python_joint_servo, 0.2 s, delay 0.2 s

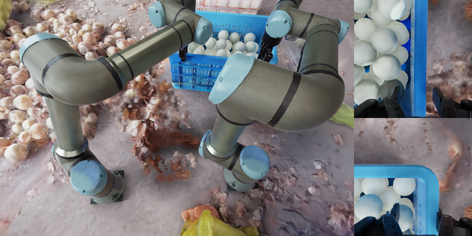R joints 56 -93 103 -100 -90 -109, 455 -452 255, -2 0 -100, -97 25 2, 54. L joints 41 -68 73 -96 -90 -123, 528 -98 257, 0 0 -100, -97 26 0, 53. Camera -184 -12 923, 49 -3 -87, -9 -100 -2
right.servo_j([0.977, -1.623, 1.803, -1.749, -1.577, -1.894])
right.gripper.move(0.054)
left.servo_j([0.716, -1.180, 1.278, -1.674, -1.566, -2.153])
left.gripper.move(0.053)

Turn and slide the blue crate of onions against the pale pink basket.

right.servo_j([0.971, -1.624, 1.801, -1.742, -1.574, -1.901])
right.gripper.move(0.053)
left.servo_j([0.709, -1.172, 1.268, -1.671, -1.566, -2.159])
left.gripper.move(0.052)
